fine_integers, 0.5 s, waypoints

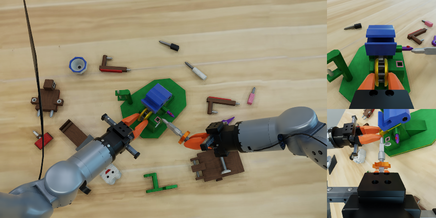R 260 -68 89, 10 77 -63, 56 -56 -61, 10. L 330 46 65, 62 -62 -48, -71 -70 0, 20. Camera 138 1 756, 30 -2 -95, -8 -100 0
25971,-6820,8901,-21972,-6151,-4219,980,32968,4568,6473,22286,-9307,13130,1968

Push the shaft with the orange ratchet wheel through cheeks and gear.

25454,-6456,7071,-21579,-5718,-3795,0,32969,4555,6485,22282,-9298,13124,520
